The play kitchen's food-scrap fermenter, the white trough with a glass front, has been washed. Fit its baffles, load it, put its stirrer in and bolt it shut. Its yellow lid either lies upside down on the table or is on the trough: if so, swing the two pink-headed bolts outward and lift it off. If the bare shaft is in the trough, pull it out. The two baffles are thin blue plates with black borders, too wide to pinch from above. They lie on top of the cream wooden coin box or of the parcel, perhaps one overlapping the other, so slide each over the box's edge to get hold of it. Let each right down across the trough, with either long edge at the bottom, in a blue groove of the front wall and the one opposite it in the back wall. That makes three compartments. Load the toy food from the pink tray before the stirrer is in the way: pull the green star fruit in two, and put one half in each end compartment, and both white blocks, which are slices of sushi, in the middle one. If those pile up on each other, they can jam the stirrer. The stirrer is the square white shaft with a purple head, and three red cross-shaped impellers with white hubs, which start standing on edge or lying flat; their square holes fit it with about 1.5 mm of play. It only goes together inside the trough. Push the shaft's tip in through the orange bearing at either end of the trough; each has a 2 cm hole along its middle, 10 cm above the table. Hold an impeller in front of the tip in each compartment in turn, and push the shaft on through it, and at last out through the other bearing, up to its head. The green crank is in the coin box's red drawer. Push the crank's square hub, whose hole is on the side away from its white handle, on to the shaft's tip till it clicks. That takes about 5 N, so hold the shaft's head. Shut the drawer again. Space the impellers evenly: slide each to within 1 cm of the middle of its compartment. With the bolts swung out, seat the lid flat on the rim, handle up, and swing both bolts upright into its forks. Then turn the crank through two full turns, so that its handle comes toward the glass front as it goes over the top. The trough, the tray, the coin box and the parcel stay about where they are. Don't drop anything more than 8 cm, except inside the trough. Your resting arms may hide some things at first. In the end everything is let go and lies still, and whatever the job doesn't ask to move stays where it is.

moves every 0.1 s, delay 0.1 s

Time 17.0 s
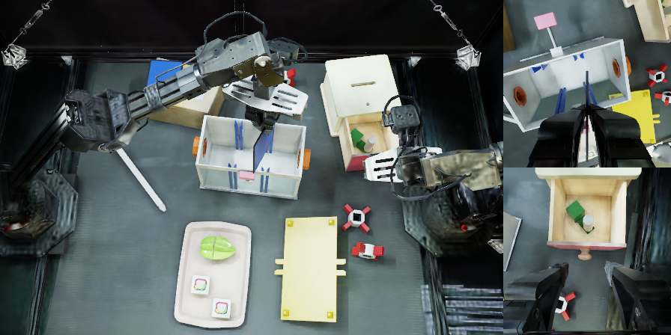C568 R568740348493589545401499485045 L504716353510599493408512537003

L500489501502501497497
L500489502502500498497
L500489501
L500491500
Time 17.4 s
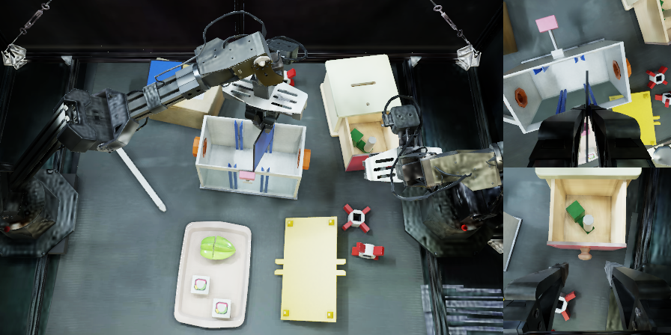C568 R568740348493589545401499485045 L504715354510599495408512537003

L501497499
L501497499
L500497499
L499498499
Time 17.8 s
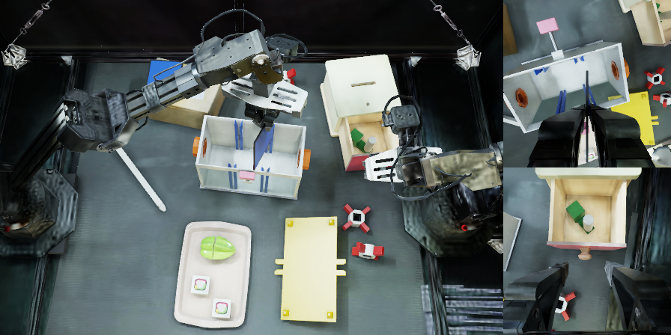C568 R568740348493589545401499485045 L504714354511599495408512537003

hold
L501498499
hold
hold
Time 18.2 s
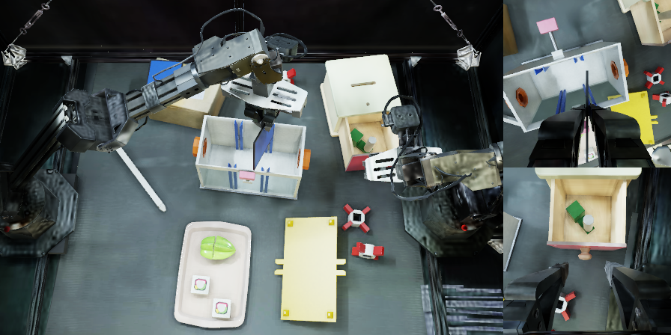C568 R568740348493589545401499485045 L504714354512599496408513538003

hold
hold
hold
L500502500
